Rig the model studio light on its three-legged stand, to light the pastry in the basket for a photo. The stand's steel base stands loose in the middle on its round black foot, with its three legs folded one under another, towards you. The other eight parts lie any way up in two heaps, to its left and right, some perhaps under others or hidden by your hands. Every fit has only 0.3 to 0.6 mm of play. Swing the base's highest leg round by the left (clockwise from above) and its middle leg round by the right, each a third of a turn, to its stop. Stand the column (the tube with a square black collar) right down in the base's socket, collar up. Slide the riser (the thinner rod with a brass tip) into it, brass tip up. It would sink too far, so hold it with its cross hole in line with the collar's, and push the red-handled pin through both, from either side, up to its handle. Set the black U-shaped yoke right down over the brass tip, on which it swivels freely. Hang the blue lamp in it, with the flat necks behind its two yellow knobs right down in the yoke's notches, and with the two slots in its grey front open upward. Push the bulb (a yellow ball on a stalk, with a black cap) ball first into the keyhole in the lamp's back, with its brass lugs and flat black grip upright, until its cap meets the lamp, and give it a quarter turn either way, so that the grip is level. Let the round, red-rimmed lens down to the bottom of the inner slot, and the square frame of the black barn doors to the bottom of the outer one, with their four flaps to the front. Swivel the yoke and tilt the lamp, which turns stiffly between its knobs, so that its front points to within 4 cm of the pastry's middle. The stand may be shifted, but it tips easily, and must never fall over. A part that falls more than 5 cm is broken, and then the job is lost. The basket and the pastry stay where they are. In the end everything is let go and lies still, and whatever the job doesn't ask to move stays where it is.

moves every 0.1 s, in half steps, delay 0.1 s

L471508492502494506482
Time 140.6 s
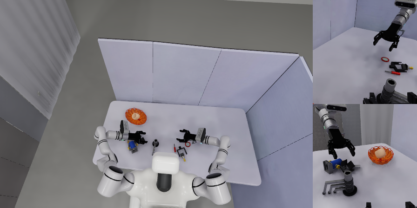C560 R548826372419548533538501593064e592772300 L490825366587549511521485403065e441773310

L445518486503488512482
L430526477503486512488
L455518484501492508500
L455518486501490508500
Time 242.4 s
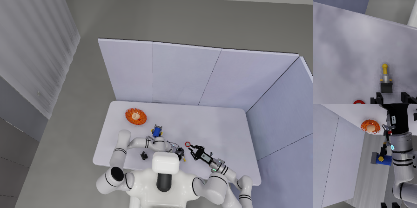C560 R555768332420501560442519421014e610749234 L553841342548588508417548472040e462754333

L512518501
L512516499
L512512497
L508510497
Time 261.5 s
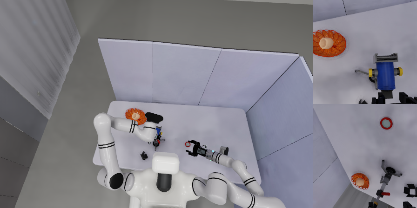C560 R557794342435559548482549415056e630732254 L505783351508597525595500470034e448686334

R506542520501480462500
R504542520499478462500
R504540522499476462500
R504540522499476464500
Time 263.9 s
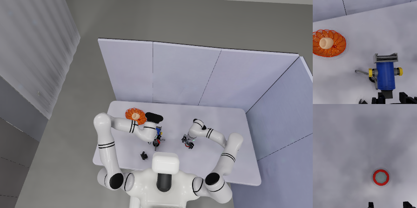C560 R563832356499600501571502429056e605735325 L505783351508597525595500470034e448686334

R496502500
hold
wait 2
R513524513
R526546526
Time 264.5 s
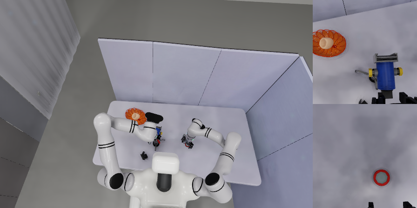C560 R562833356499600500572501430056e604736326 L505783351508597525595500470034e448686334

R528546524
R518542519
R513540515
R513536511
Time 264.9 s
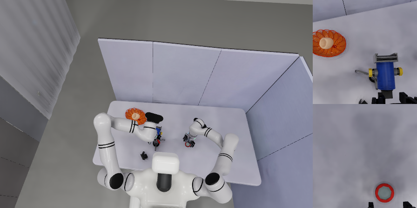C560 R567841361499600500572501430056e602740326 L505783351508597525595500470034e448686334

R509528507
R504524504
R502522500
R500518498
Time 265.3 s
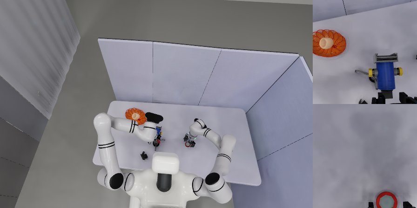C560 R569847363499600500571501430056e600743325 L505783351508597525595500470034e448686334

R500514498
R500514498
R502514498
R502514498
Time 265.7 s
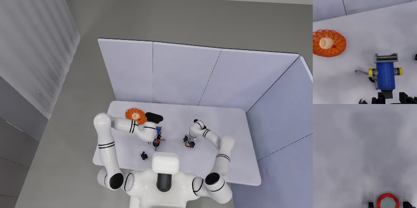C560 R569850363499600500571501430056e599744325 L505783351508597525595500470034e448686334

R500510500
R500504500498498498472
R500502500498498498472
R498502500500500500481
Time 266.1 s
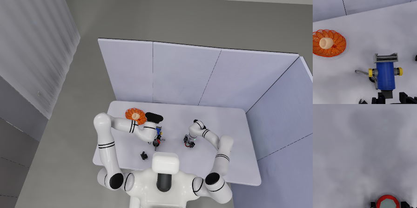C560 R569851363500600500572500430045e598745325 L505783351508597525595500470034e448686334

R500502498500500500489
R500502498500500500489
R500502498500500500489
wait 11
R500480498
R500456500
R502442504
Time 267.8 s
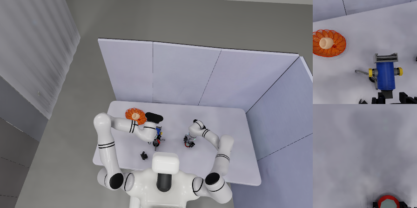C560 R569849362500600499572500430041e599744325 L505783351508597525595500470034e448686334

R503440508
R500464506
R500486506
R498496502
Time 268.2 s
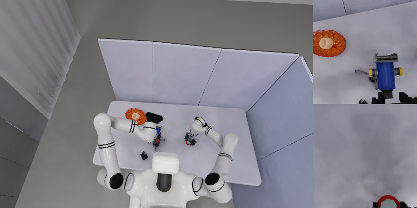C560 R569840363500600500572500430041e602739326 L505783351508597525595500470034e448686334

hold
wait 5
R496498500504490506490 L528510496498512496485
R494494498511480511490 L556522492495524492485
R500496498511482511490 L559522491495524490490
